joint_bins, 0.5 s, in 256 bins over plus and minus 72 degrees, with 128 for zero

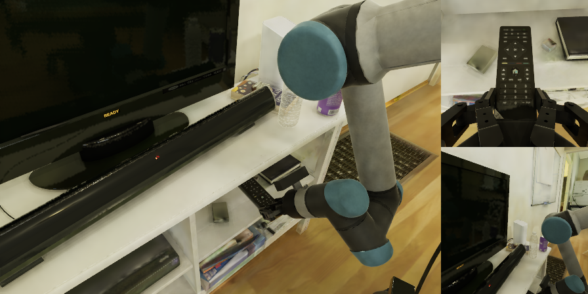R joints -171 27 89 -246 -99 12, 411 163 114, 64 -6 -77, -10 -99 -1, 51. Camera 123 615 768, 57 -51 -64, -66 -75 1

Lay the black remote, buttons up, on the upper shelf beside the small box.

128 127 129 129 128 129 106
